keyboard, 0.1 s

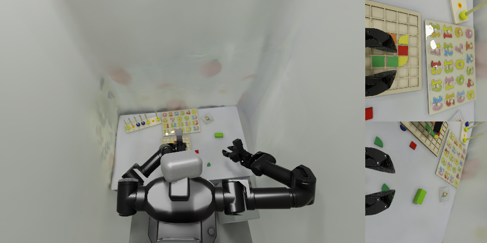R 291 1310 500, -33 75 58, 87 0 49, 36. L -37 1401 580, -2 86 51, 100 0 5, 39. Camera 1444, -1 87 49, 100 1 0

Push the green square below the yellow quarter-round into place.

L> x1
